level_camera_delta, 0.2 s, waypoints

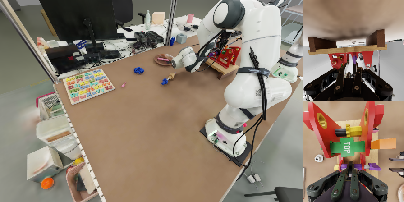R 648 520 1079, 6 100 -4, -86 3 -51, 12. L 510 543 994, 87 6 48, -48 -7 87, 35. Camera 669, 5 76 65, 100 -7 0

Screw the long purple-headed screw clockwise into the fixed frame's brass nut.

R500500500500500500488 L496502505498494492500
